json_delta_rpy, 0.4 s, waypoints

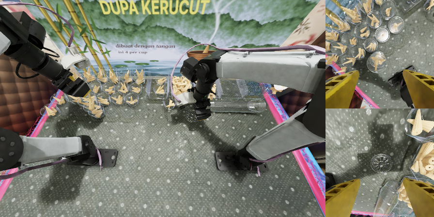R 215 -134 83, 0 -2 -100, 98 21 -1, 90. L 217 335 215, 20 -15 -97, -58 -81 1, 90. Camera -82 5 557, 52 2 -85, 3 -100 -1

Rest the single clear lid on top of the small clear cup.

{"right": {"position": {"x": -1.1, "y": -0.8, "z": -74.4}, "rotation": {"roll": 0.2, "pitch": -0.1, "yaw": 0.3}, "grip": 0.96}, "left": {"rotation": {"roll": 0.0, "pitch": 0.0, "yaw": -0.1}, "grip": 0.96}}
